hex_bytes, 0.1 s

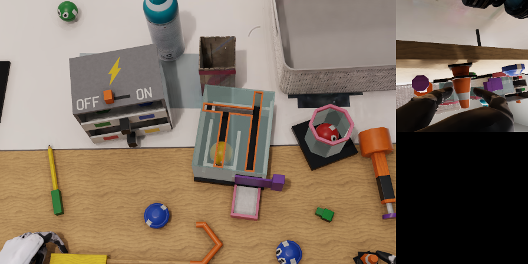R 233 840 115, -41 47 78, -91 -11 -41, 29, tips -17 94 167, -16 146 178, -33 104 137, -39 104 115, -53 104 115. L -292 863 120, 82 57 -3, 4 -1 100, 19, tips 42 110 147, 41 158 145, 50 117 107, 63 116 91, 86 113 82. Camera 876, -6 92 38, 100 6 0

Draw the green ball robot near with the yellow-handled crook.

76B80B77E82D81281475680080080080080080080080080080080080080080080079B7FC7C68057FA7F6E2D800800800800800800800800800800800800800800800
